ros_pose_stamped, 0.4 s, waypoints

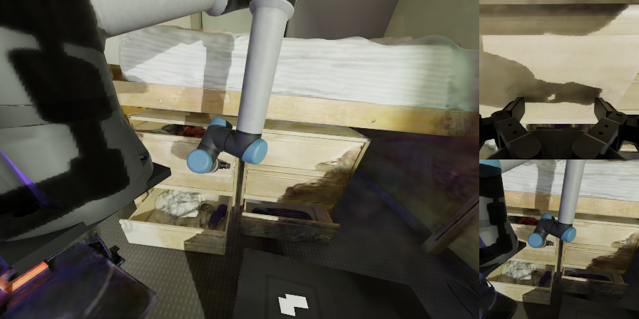R 501 116 -569, 80 26 -54, 31 -95 0, 85. Camera -62 -218 -172, 82 31 -48, 39 -92 7
pose: {position: {x: 0.5010, y: 0.1163, z: -0.5694}, orientation: {x: -0.868, y: -0.136, z: -0.472, w: 0.076}}
gripper: {position: 0.0850}

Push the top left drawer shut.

pose: {position: {x: 0.5233, y: 0.1241, z: -0.5797}, orientation: {x: -0.853, y: -0.136, z: -0.498, w: 0.080}}
